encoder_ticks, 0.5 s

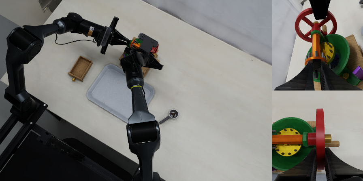R joints 41 113 -93 -27 51 51, 429 -39 181, 55 1 -84, 4 -100 1, 10. L joints -6 117 -70 94 -55 -13, 441 84 168, 35 -85 -39, -77 -2 -64, 10. Camera -31 -272 1307, 26 17 -95, 54 -84 0
2511,3337,984,1743,2625,2628,10,1985,3377,1254,3113,1418,1903,10

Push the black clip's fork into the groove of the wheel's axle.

2511,3337,984,1742,2624,2628,0,1988,3401,1234,3114,1419,1908,0
